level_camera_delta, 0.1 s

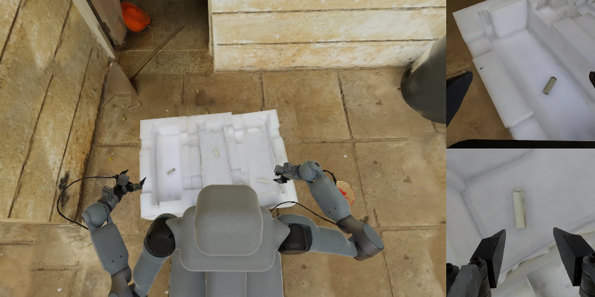R 295 1350 341, -36 92 15, 30 -4 95, 46. L -451 1196 317, 28 59 76, 93 4 -38, 101. Camera 1568, 0 93 36, 100 0 0

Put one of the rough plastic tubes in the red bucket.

R478548504495491496499
